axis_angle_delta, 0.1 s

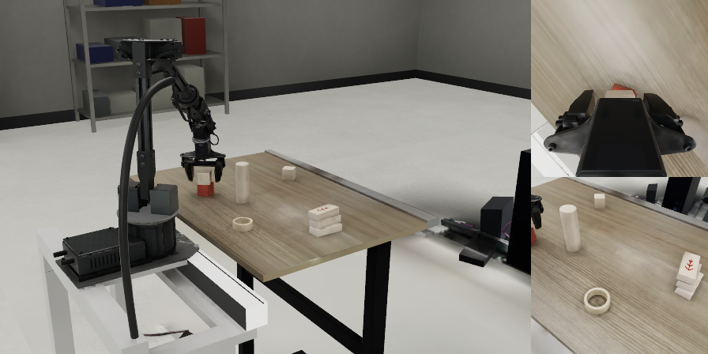R 227 201 46, 16 20 -97, 78 -63 0, 55. Camera -418 -984 491, 54 78 -32, 82 -57 0

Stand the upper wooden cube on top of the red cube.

position: 0.0 0.0 0.4; rotation: 0.70 -0.62 -0.36 0.1; gripper: 5.6
